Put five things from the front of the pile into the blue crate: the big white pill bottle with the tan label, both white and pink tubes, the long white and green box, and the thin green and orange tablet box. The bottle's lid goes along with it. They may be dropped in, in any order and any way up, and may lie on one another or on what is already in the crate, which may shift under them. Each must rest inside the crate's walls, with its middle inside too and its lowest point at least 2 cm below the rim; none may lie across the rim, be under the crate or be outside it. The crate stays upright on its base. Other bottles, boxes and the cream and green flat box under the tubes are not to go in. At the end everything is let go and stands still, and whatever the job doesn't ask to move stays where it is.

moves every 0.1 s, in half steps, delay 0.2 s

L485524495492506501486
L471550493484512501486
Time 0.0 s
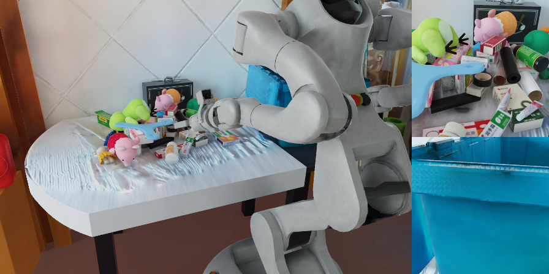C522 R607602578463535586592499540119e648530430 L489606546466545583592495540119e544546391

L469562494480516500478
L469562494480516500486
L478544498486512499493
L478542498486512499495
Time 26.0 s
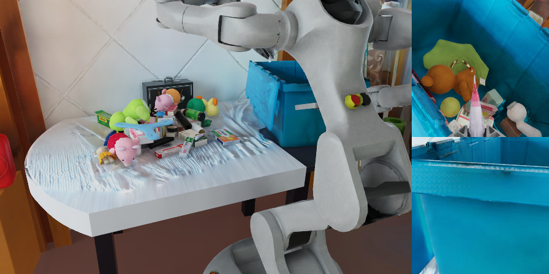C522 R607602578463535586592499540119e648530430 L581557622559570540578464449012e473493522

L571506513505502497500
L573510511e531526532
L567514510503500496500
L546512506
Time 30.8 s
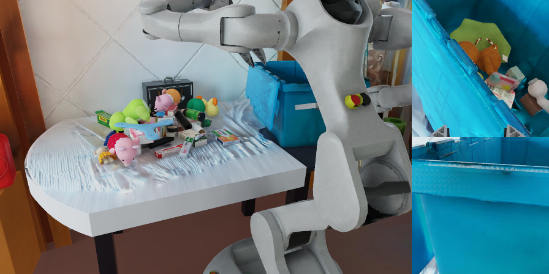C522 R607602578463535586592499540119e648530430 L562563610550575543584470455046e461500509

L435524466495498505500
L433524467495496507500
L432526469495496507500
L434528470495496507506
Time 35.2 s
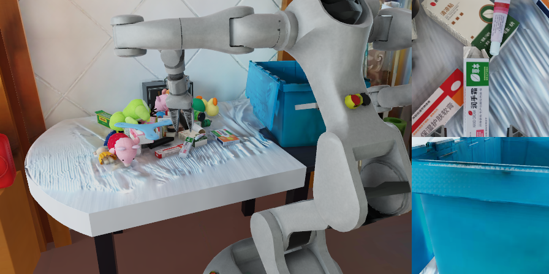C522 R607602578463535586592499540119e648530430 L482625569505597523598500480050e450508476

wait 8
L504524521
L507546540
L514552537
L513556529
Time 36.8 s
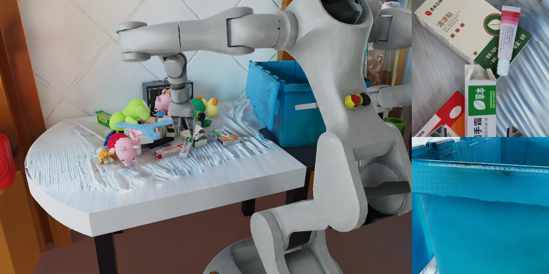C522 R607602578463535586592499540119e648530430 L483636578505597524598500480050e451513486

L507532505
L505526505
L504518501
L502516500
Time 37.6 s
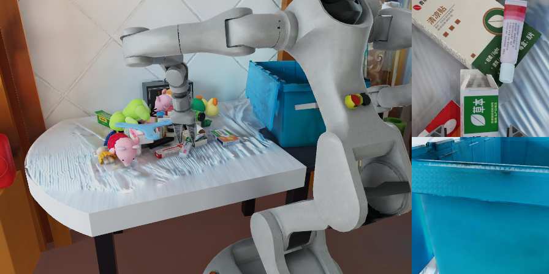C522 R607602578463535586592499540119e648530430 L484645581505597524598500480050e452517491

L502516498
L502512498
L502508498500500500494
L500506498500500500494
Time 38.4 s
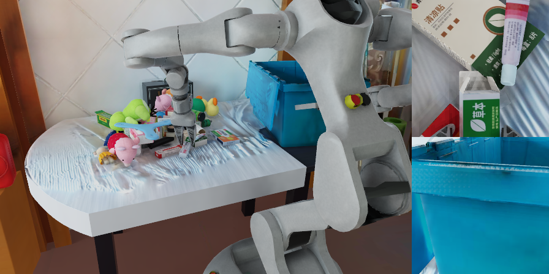C522 R607602578463535586592499540119e648530430 L484647582505597525598500480038e452518492

L503504494498500500488
L505504495498500498488
L505504495498500498488
L501504494500500500494
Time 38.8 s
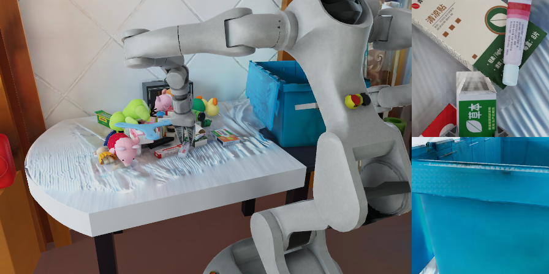C522 R607602578463535586592499540119e648530430 L484647582504597524598501480026e452519492

L499504496500500500494
L499504496500500500494
L499504496498500500504
L501504496
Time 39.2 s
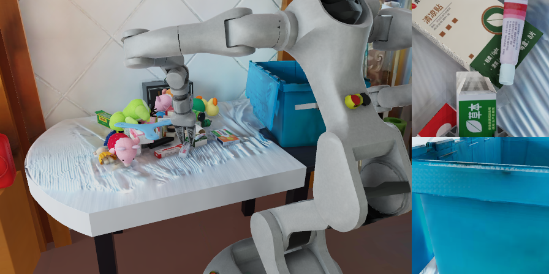C522 R607602578463535586592499540119e648530430 L484647582505597525598500480026e452518492

L501504496
L499504496
L499504496
L499504496
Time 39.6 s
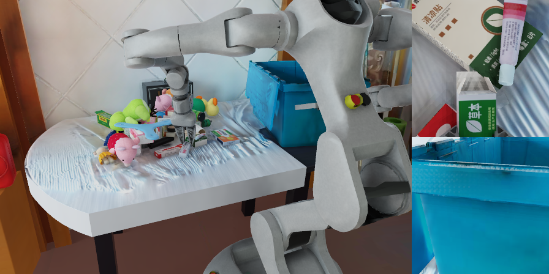C522 R607602578463535586592499540119e648530430 L484647582505597524598500480026e452518492

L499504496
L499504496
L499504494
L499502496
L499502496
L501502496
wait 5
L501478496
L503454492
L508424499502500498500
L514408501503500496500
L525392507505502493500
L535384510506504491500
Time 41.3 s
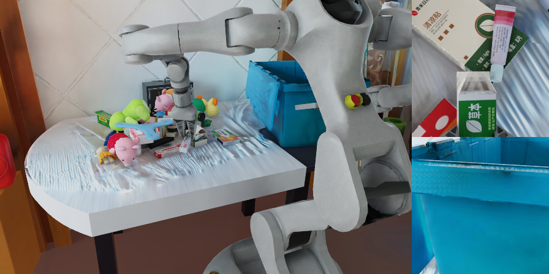C522 R607602578463535586592499540119e648530430 L486638580506597523598499480026e452514489

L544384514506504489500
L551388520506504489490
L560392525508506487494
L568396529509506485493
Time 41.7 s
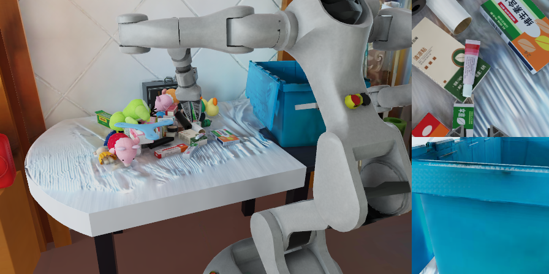C522 R607602578463535586592499540119e648530430 L494616581513596526597492477015e451507486

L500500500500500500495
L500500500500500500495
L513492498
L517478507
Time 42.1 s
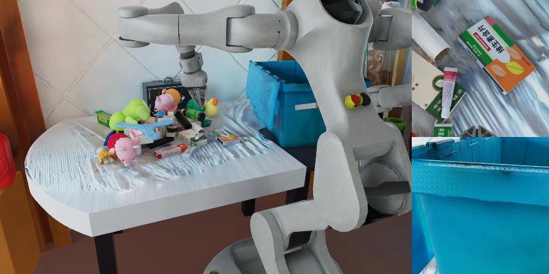C522 R607602578463535586592499540119e648530430 L501605584518594528596489475000e452503486

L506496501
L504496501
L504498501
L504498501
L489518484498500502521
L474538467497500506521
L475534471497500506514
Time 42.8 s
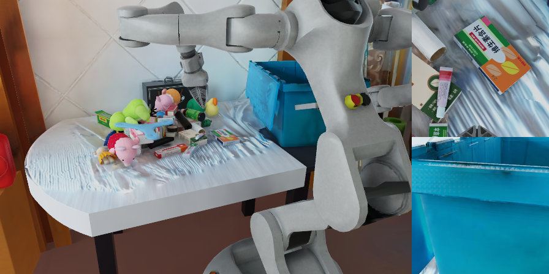C522 R607602578463535586592499540119e648530430 L502604583520594528596488475003e452503485

L475536469495500505524
L468542464495502507522
L471544460495502507513
L471544460495500507511
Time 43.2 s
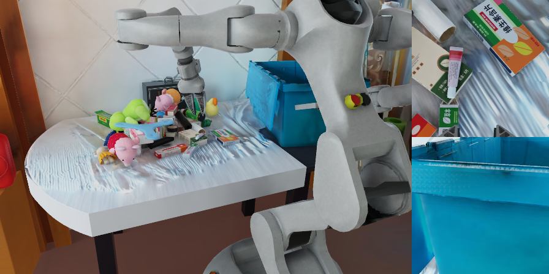C522 R607602578463535586592499540119e648530430 L497611577515595526596491475033e451505482

L469544460495500507510
L470540464495500507506e499498486
L484526477e499492494
L484506499502500502500
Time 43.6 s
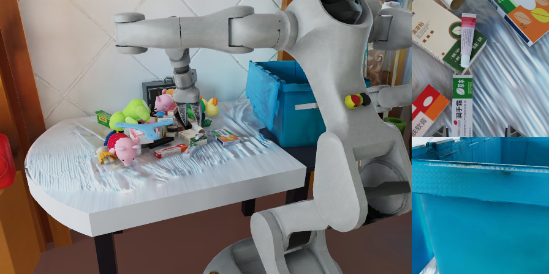C522 R607602578463535586592499540119e648530430 L490621569510597521596495474048e450506479

L482508497501502504500
L486516487
L491516484498500502500
L492514488
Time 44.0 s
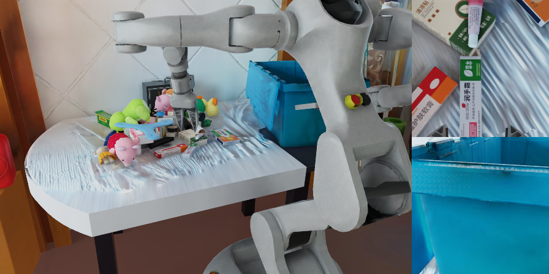C522 R607602578463535586592499540119e648530430 L486624566507598520596498473048e450506477

L491510492500500502500
L493510493
L495508495498500502500e501490504
L495508495e501488506
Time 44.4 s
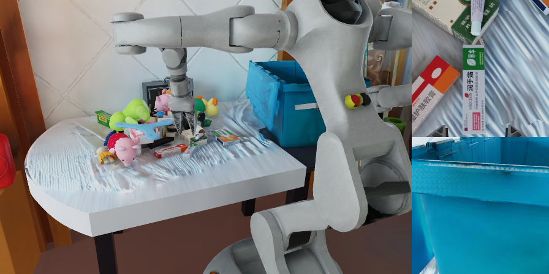C522 R607602578463535586592499540119e648530430 L485627563506598519596499473048e450506476

L492492513
L494496511504500503500
L497500506
L501498504
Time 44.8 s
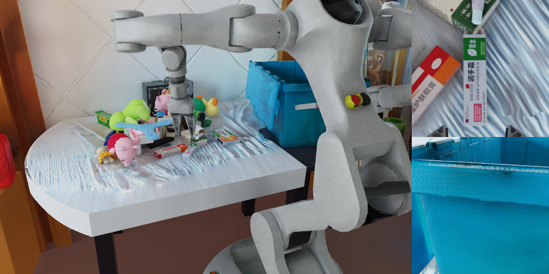C522 R607602578463535586592499540119e648530430 L484629561505598517596499473048e450505477

L503498505
L503498505
L503498505
L503498505
L503498505
L503498505
L503498505
L501498504
hold
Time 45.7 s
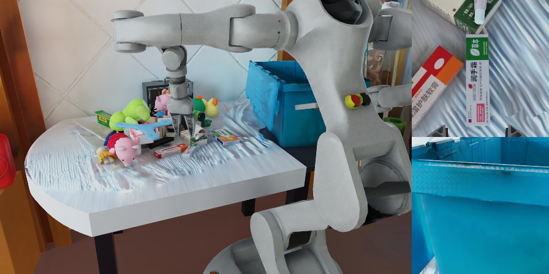C522 R607602578463535586592499540119e648530430 L483629561504598517596501473048e450506477

hold
L507524518
L512548533500498498500
L510554532
L507556526
L504558521
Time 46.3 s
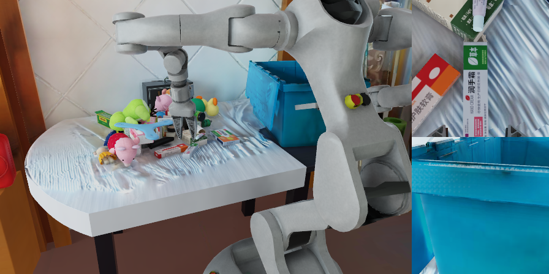C522 R607602578463535586592499540119e648530430 L485634566506598518597499474048e450507481

L505554515500498502500
L504544511
L505536507
L501530506
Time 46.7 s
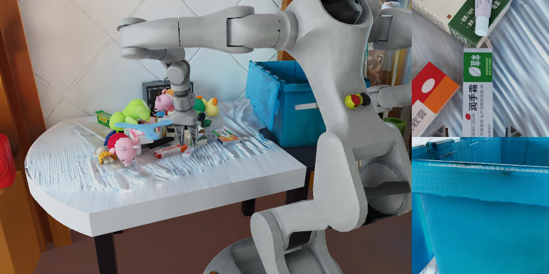C522 R607602578463535586592499540119e648530430 L486644570505598518597500475048e451512488

L499524504
L500516502
L500514502
L499514504
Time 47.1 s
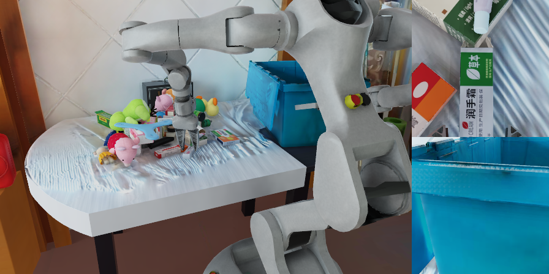C522 R607602578463535586592499540119e648530430 L487649571505598518597500475048e452514491

L500514502
L500514502
L498514502
L498512502
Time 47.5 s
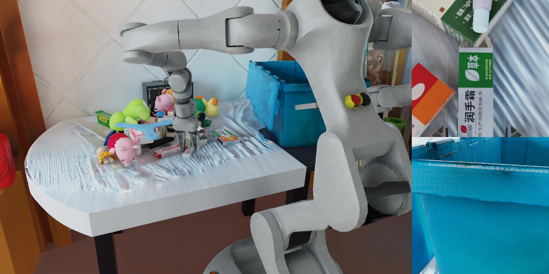C522 R607602578463535586592499540119e648530430 L487651571505598518597500475048e452515492

L498508502
L500506502500502500492
L498504502500502500492
L498504500500500500484
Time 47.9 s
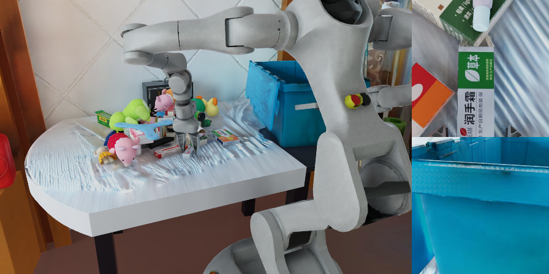C522 R607602578463535586592499540119e648530430 L487652572505598518597500475047e452516493

L498502500500500502484
L498502500500500502484
L500502498500500500484
L500502498500500500492
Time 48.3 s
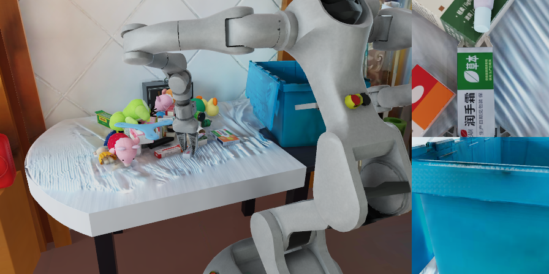C522 R607602578463535586592499540119e648530430 L487653572504598518597500475030e452516493

L500502498500500500492
L500502498500500500492
hold
hold
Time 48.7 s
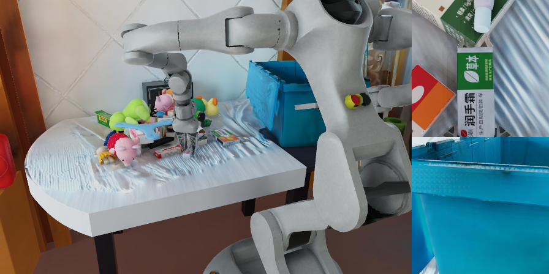C522 R607602578463535586592499540119e648530430 L487653572504598518597500475029e452516492

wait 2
L497494485
L493486470
L492460476
L492438490
L502410500500500498490
L506394503501500496490
